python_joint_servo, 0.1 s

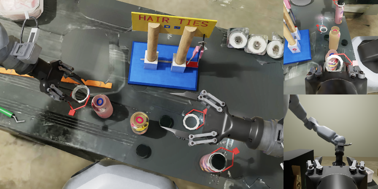R joints -51 31 -15 99 52 22 -62, 302 -46 418, 0 100 0, 100 0 0, 72. L joints 39 -28 24 -89 -15 0 58, 331 201 193, -9 -62 -78, -100 6 7, 51. Camera 165 -23 1134, 21 6 -98, 26 -97 0
right.servo_j([-0.884, 0.535, -0.255, 1.736, 0.901, 0.389, -1.080])
right.gripper.move(0.072)
left.servo_j([0.674, -0.482, 0.416, -1.559, -0.270, 0.004, 1.005])
left.gripper.move(0.051)

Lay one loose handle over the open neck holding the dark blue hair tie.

left.servo_j([0.668, -0.481, 0.423, -1.564, -0.227, -0.009, 0.992])
left.gripper.move(0.010)
